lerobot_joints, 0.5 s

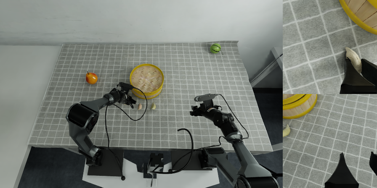R joints 3 55 -28 16 30 -23, 244 -254 131, 59 17 -79, 27 -96 -1, 45. L joints -26 100 -51 7 24 -13, 329 148 24, 32 -11 -94, -32 -95 0, 19. Camera -114 32 942, 47 2 -88, 3 -100 -1
{"right_j1.pos": 3.0, "right_j2.pos": 55.4, "right_j3.pos": -27.9, "right_j4.pos": 15.8, "right_j5.pos": 29.6, "right_j6.pos": -22.7, "right_grip.pos": 45, "left_j1.pos": -25.7, "left_j2.pos": 99.8, "left_j3.pos": -50.9, "left_j4.pos": 6.7, "left_j5.pos": 24.2, "left_j6.pos": -13.1, "left_grip.pos": 20}

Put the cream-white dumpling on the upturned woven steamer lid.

{"right_j1.pos": 3.0, "right_j2.pos": 55.4, "right_j3.pos": -27.9, "right_j4.pos": 15.8, "right_j5.pos": 29.6, "right_j6.pos": -22.7, "right_grip.pos": 45, "left_j1.pos": -25.5, "left_j2.pos": 90.4, "left_j3.pos": -61.7, "left_j4.pos": 3.9, "left_j5.pos": 44.7, "left_j6.pos": -9.7, "left_grip.pos": 0}
